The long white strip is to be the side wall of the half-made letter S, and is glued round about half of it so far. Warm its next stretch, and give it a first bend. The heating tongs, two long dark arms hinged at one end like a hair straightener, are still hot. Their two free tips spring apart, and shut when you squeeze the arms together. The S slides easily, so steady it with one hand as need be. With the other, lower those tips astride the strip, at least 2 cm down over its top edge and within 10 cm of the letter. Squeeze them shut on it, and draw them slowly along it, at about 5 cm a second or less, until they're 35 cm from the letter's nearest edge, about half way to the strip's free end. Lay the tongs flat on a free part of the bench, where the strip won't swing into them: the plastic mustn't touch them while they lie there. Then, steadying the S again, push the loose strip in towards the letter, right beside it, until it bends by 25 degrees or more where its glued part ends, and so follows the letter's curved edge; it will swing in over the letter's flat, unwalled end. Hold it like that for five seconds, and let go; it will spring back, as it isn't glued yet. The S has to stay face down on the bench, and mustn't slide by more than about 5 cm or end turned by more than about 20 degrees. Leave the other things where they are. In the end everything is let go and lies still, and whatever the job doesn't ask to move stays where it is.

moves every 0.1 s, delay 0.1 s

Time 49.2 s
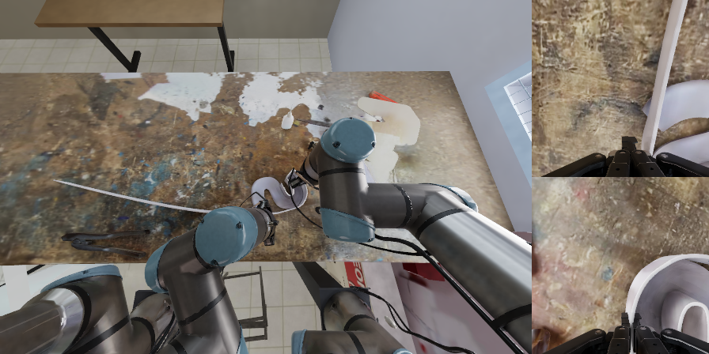C576 R533635276500600500409500458005 L507632242526597504487500599000

R500500500500500500522 L503462495
R500500500500500500522 L502460497
R500492500500500500522 L501458498499500500540
R500483500500500500522 L501458499499500500540
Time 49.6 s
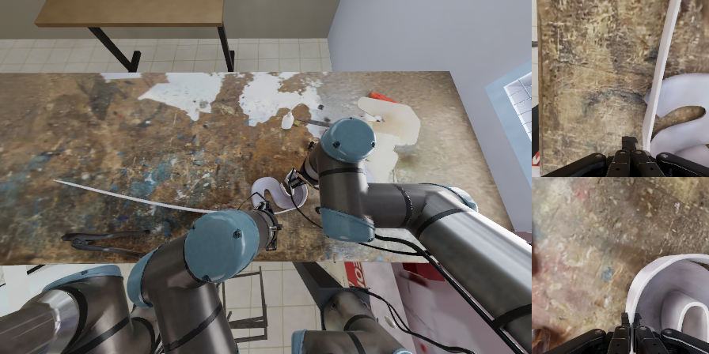C576 R533635276500600500409500458011 L507624241526597504487500599000

R500469500500500500510 L500459499499500500540
R500458501 L500461499500500500540
R500450501500500500540 L500466500500500500540
R500445501500500500540 L500470500500500500540
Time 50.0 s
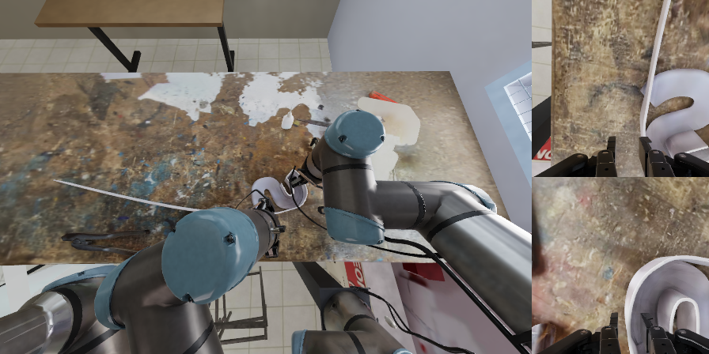C576 R533629276500600500409500458027 L507614241526597503487500599034

R500448500500500500540 L500479500500500500540
R500453500500500500540 L500487500500500500540
R500466500500500500540 L500493500500500500540
R500478500500500500532 L500496500500500500526
